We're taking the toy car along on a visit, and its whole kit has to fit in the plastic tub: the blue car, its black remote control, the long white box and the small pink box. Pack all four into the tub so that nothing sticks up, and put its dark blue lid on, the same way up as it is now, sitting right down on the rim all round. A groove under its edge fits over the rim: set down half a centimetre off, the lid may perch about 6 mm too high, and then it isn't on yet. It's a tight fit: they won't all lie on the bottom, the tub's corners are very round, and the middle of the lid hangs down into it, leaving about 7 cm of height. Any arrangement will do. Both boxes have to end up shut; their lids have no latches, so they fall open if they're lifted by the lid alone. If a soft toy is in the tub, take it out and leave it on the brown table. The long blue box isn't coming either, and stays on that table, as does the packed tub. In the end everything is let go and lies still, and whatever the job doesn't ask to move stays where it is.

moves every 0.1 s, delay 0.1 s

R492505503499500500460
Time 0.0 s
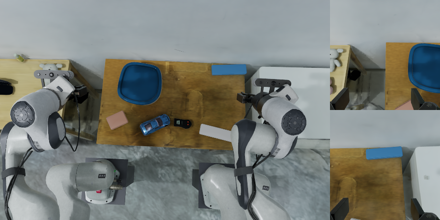C578 R591744320504588547600499494088e564695171 L408740327504587549600498497088e420696175

R484510505498500501460
R472517510496500502460
R462522514495500503465
R458524516495500503481
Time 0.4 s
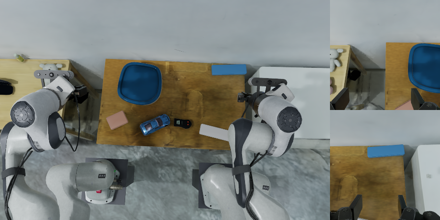C578 R587746320504589545600499495051e565693172 L408740327504587549600498497088e420696175

R457525518495500503488
R457526518494500503500
R457526518494500504500
R466520515496501503500
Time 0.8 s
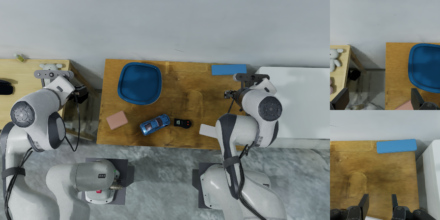C578 R575754324502592539600500496036e567687178 L408740327504587549600498497088e420696175

R466518516496501503500
R464517517496501504500
R458518518495500504500
R465515516496500504500
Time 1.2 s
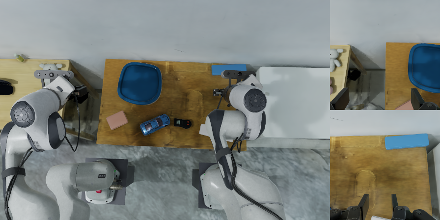C578 R566761328500594535600501496036e568682185 L408740327504587549600498497088e420696175

R463516517495500504500
R462518518495501504500
R458520519494501504500
R464516516495501503500
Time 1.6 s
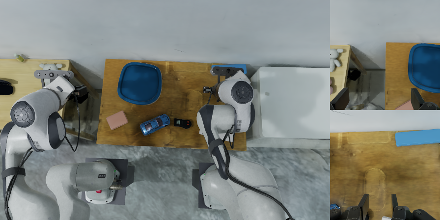C578 R556766331498595530600503496036e569676194 L408740327504587549600498497088e420696175

R463517517495501503500
R461518518495501504500
R457520519495501504500
R463517516496501504500
